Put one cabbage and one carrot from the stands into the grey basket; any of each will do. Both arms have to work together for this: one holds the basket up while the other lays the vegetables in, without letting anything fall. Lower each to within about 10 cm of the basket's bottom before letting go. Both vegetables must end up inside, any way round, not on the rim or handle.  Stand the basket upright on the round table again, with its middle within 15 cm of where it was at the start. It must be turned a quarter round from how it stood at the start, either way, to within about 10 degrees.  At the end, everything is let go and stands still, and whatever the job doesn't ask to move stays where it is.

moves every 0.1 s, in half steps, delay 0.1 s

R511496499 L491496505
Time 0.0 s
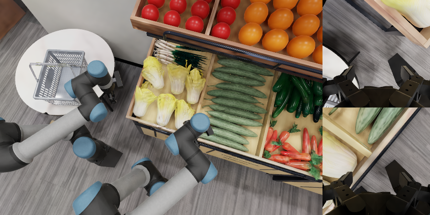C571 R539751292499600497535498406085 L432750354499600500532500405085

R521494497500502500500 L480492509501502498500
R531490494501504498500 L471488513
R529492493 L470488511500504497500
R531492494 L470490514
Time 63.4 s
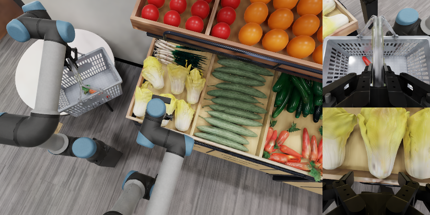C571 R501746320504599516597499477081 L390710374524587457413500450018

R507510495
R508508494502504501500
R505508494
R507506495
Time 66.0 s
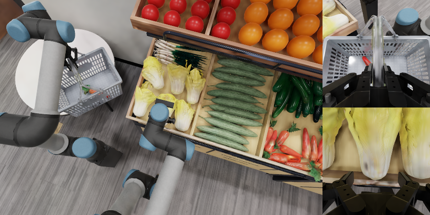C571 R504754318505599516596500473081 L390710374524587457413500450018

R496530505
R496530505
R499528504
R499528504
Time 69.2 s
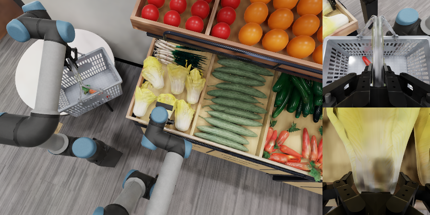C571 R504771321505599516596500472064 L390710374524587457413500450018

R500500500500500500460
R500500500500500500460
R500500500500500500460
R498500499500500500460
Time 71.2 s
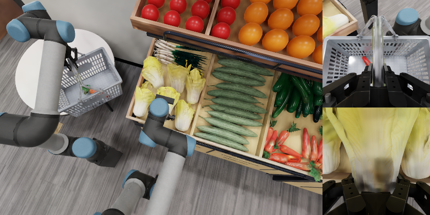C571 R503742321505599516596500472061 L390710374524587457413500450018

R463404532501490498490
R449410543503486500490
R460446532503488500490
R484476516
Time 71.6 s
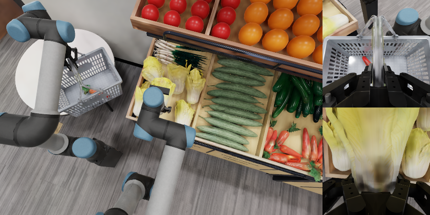C571 R496726327504598517598500479061 L390710374524587457413500450018

hold
R502496504
R502498504
R502498501
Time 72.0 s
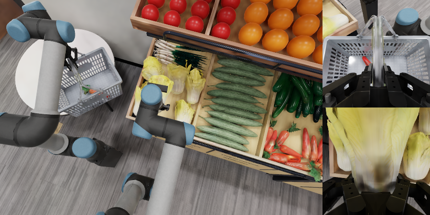C571 R496726327504598517598500479061 L390710374524587457413500450018

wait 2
R491494508500498500490
R481490513499496502490
R475488518499494502490
R474488515500492500490
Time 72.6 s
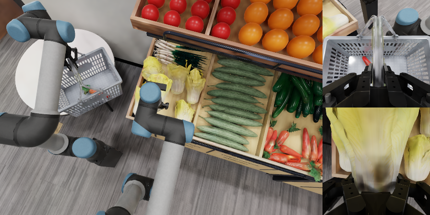C571 R493725329503599517598500481061 L390710374524587457413500450018

R473488517500492500490
R473486517500492500490
R473486520500494500490
R473488517500494500490
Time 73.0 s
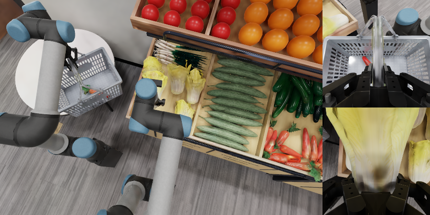C571 R489723332502598517599500486061 L390710374524587457413500450018

R480492512
R481494510499494502490
R479494513499494502490
R470494517499492502490
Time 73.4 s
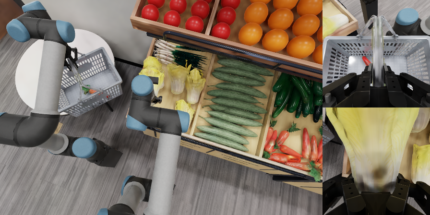C571 R485721334501599517599501489061 L390710374524587457413500450018

R470494517499492502490
R470494517499492502490
R470494517500492503490
R469494516500492503490
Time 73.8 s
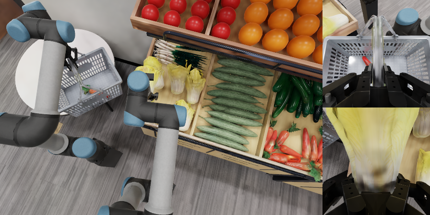C571 R480720337499599517600502494061 L390710374524587457413500450018

R469494516500492503490
R480496512
R480498512499494502490
R477498512497494503490
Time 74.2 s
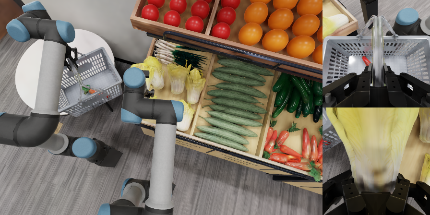C571 R476719339498599517600503497061 L390710374524587457413500450018

R469498516497492503490
R469500516499492504490
R469500516499492504490
R469500516499492504490
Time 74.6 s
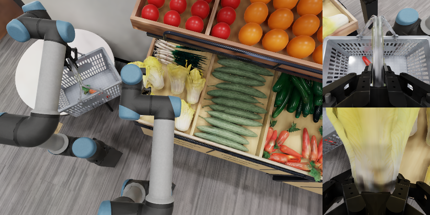C571 R471719342494599515600505502061 L390710374524587457413500450018

R469498516497492503490
R469498516499490504490
R477498512499492502490
R477500512500494503490
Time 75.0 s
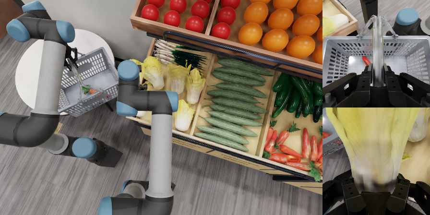C571 R466719345491599514599508507061 L390710374524587457413500450018

R474500512499494502490
R469500516499492504490
R469500516499490504490
R469500516499492504490
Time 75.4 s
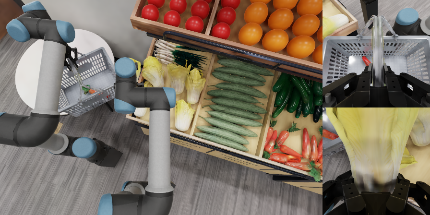C571 R461719347489598514599509511061 L390710374524587457413500450018

R469500516499492504490
R469500516497492503490
R469500516497490503490
R477500512499494502490
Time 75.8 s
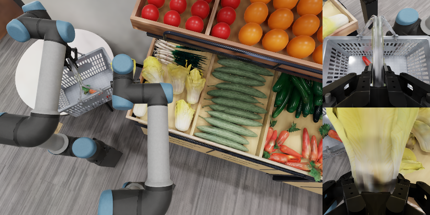C571 R456719350486598512598512516061 L390710374524587457413500450018

R477500512500494503490
R474500512500494503490
R469500516497490503490
R469502516497492503490
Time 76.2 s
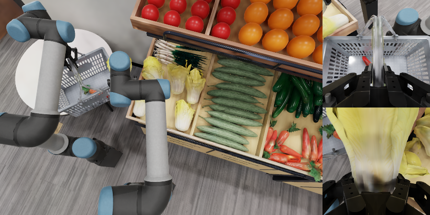C571 R452718352484598511597513520061 L390710374524587457413500450018

R470502517497492503490
R469502516500492503490
R468500517500490503490
R468500517499490504490
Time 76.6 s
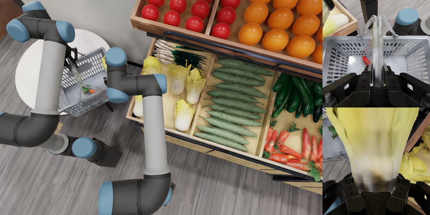C571 R447719355482598510596515525061 L390710374524587457413500450018

R477500512497494503490
R480502512499494502490
R477504512499494502490
R470506517499492502490
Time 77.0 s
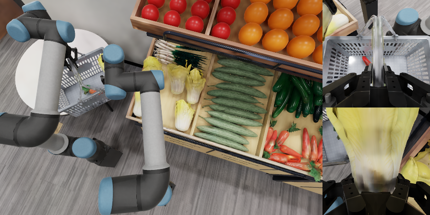C571 R443719358480598508594516529061 L390710374524587457413500450018

R469504519497492503490
R469504519499490502490
R471504520499490502490
R470506517499490502490
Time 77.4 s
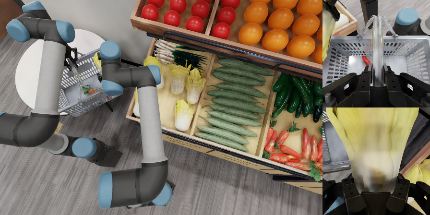C571 R438719361479598506592518534061 L390710374524587457413500450018

R470506517496492502490
R478504511499494502490
R479504513499494502490
R477506515499494502490
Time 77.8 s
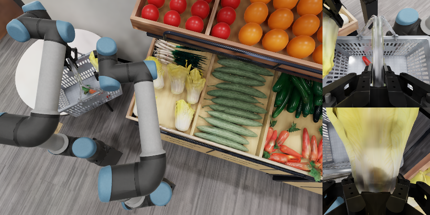C571 R434720364478597505591519537061 L390710374524587457413500450018

R472508518497492500490
R472508518497492500490
R472508518497490500490
R472508518499490502490
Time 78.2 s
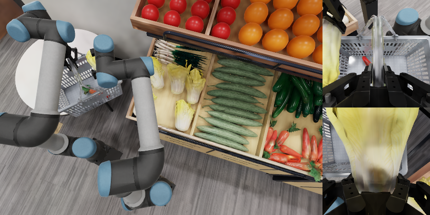C571 R429721367477597502589520541061 L390710374524587457413500450018

R470510517499490502490
R474510515499492502490
R476514514497494500490
R477520512497494500490
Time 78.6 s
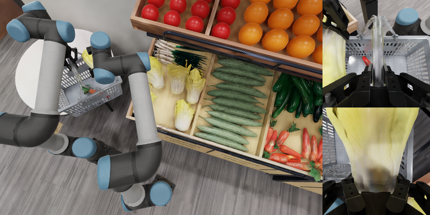C571 R425723370476597500586521546060 L390710374524587457413500450018

R475524511497494500490
R475524511499494502490
R477524512499494502490
R477522512
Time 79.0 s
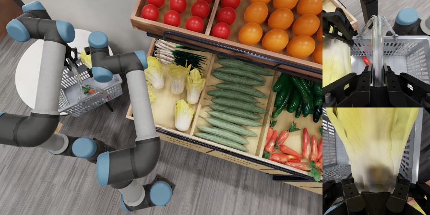C571 R421726372476597499585522548060 L390710374524587457413500450018

R484528507498496499490
R487530503
R490534500
R490536500
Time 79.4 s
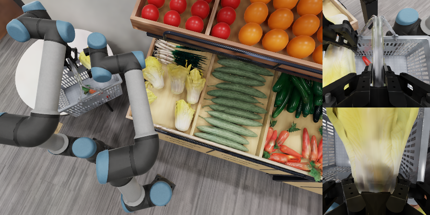C571 R419731373477597498584521550060 L390710374524587457413500450018

R490536500498500499490
R491536498
R491526498
R493530496500500497490
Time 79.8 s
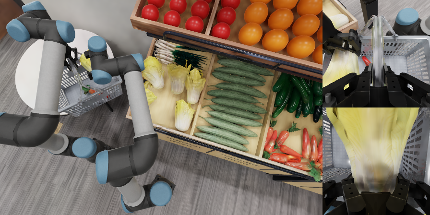C571 R417737373477597497584521550060 L390710374524587457413500450018

R494528498
R494536495498500496490
R494536498
R493536496497500497490
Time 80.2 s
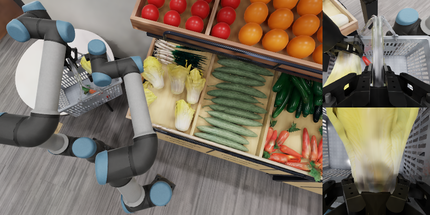C571 R417742373479598497585520550060 L390710374524587457413500450018

R494538498498500496490
R495530496
R495532496
R494532498497500497490
